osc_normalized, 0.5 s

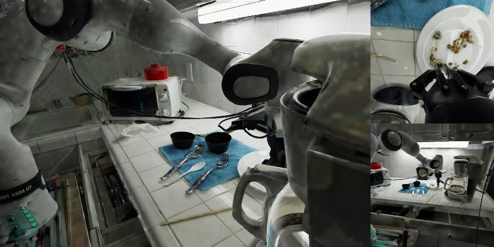R 593 -421 15, 6 0 -100, 100 3 6, 19. Camera 162 -696 374, 47 81 -36, 85 -52 -7

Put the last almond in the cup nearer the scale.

[-0.001, -0.001, -0.006, 0.010, -0.001, 0.001, 1.00]
